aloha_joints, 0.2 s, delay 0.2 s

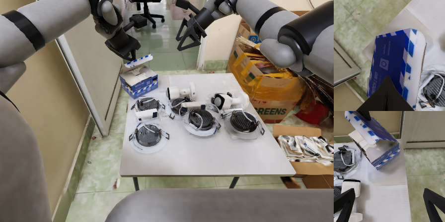R joints -70 -2 -14 -32 -13 11 -90, 668 12 176, -4 70 -71, 100 2 -4, 89. L joints -62 44 -41 -94 44 68 -27, 613 182 139, 41 -24 -88, -66 -74 -10, 0. Torso joints 240. Base. Camera 63 58 439, 69 0 -72, 0 -100 0
[-1.082, 0.773, -0.717, -1.635, 0.759, 1.182, -0.477, 0.00, -1.216, -0.043, -0.236, -0.560, -0.226, 0.198, -1.573, 0.99, 0.240, 0.000, 0.000, 0.000]

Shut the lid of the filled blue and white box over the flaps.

[-0.983, 0.790, -0.688, -1.748, 0.844, 1.207, -0.323, 0.00, -1.215, -0.042, -0.236, -0.562, -0.226, 0.198, -1.573, 1.00, 0.240, 0.000, 0.000, 0.000]
